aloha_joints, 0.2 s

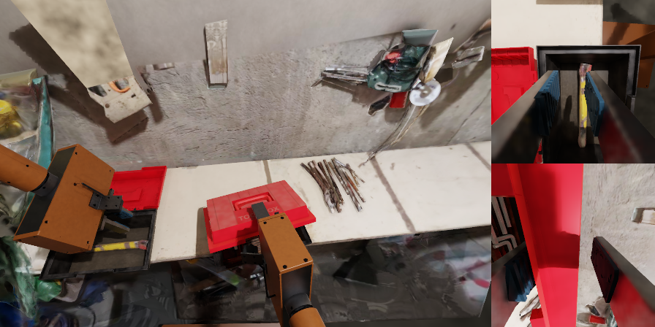R joints 114 -74 -136 -124 -11 72 -51, 428 -115 143, 89 25 -37, 36 10 93, 42. L joints -114 -106 113 -112 -12 130 50, 439 169 110, 3 -28 -96, -100 -7 -2, 23. Camera 253 -85 566, 59 -1 -81, -1 -100 0
[-1.985, -1.842, 1.979, -1.948, -0.214, 2.263, 0.877, 0.26, 1.982, -1.296, -2.373, -2.158, -0.198, 1.261, -0.890, 0.47]

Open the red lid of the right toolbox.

[-1.992, -1.847, 1.981, -1.944, -0.213, 2.267, 0.872, 0.24, 2.113, -1.381, -2.277, -2.126, -0.016, 1.469, -1.015, 0.41]
